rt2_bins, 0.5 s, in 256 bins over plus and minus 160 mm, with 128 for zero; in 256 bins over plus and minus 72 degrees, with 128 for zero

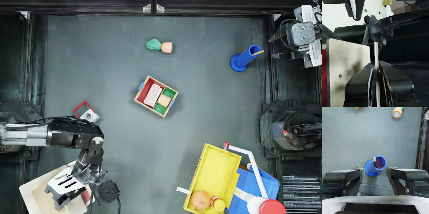R 232 -342 196, 2 51 -86, 97 21 15, 36. L -190 238 190, -83 43 -36, -18 39 90, 5. Camera -7 3 835, 11 -4 -99, -1 -100 4

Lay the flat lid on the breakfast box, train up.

0 128 128 128 128 128 128 116 136 106 163 75 125 151 255
